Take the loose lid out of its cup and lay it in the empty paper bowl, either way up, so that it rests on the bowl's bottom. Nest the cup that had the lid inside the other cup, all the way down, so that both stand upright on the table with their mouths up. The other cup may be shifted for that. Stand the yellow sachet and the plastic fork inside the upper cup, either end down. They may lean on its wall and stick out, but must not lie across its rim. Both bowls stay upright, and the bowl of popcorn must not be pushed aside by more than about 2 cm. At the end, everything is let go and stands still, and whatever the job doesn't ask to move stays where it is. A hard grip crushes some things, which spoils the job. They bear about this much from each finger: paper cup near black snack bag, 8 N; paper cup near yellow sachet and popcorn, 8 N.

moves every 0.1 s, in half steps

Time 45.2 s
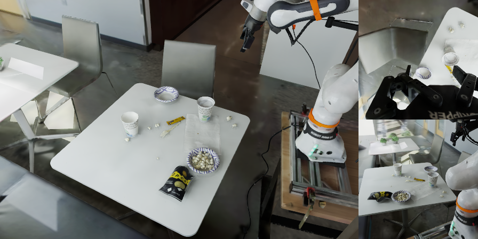C542 R574653545480595525488523404088e682577456

R476528484495498497500
R453554466491496492500
R421590443484492487500
R395614431479492484500
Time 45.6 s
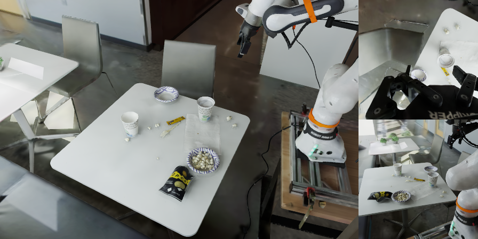C542 R569661539483596520492519402088e677576460

R379628427477492482500
R373632429478492480500
R371628436479492481500
R372626440479492481500
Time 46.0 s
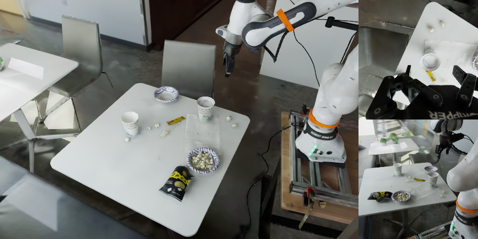C542 R556678528491599510498509400088e660572467

R381626451484494484500
R390626456487494487500
R409612469491494492500
R427598478493496495500
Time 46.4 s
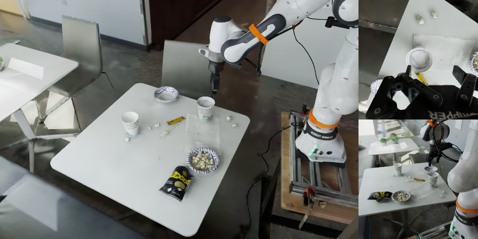C542 R542697518499600502501502400088e637574471

R448560491
R464528501
R475504505
R481492503
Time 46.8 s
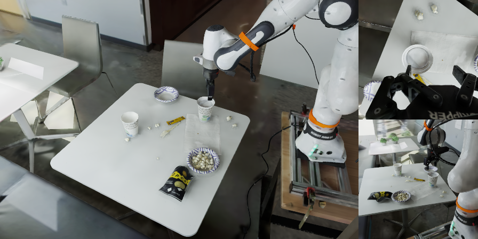C542 R537706517502600501501501400088e628577473

R486490502
R487492500
R490494501
R494498502
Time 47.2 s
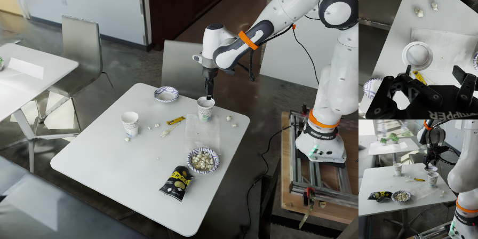C542 R535704517500600500502500400088e627577473

R498500501
hold
hold
R494522500500500500460
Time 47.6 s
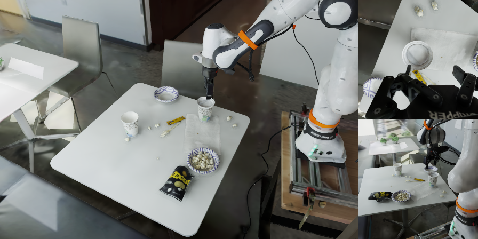C542 R535704517500600500502500400088e627577473

R488540495500500500460
R488558489500500500460
R490570485499500498460
R494568487500500497461
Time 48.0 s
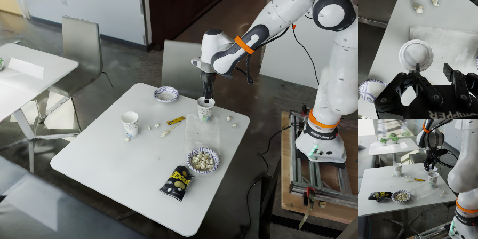C542 R534710516500600500502500400055e623579473

R498564491502500499471
R499550496500500500481
R499538496500500500491
R508526494
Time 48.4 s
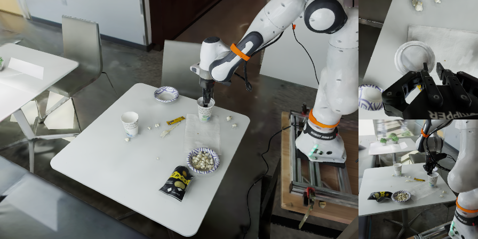C542 R533719516501600500502500400025e618581474

R511518491
R515512490
R517510489
R515508490
